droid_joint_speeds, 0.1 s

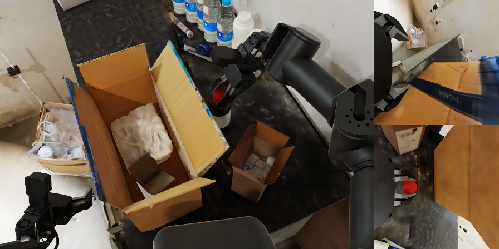R joints -86 -20 96 -42 -38 -2 77, 582 -76 150, -15 57 -81, 96 27 1, 35. L joints 25 20 31 -150 14 69 -30, 361 342 128, 79 -19 -58, -26 -97 -2, 107. Camera 11 3 997, 50 2 -87, -8 -99 -7

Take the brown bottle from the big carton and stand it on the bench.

[0.00, 0.00, 0.00, 0.00, 0.00, 0.00, 0.00, 0.83, 0.00, 0.00, 0.00, 0.00, 0.00, 0.00, 0.00, 0.00]
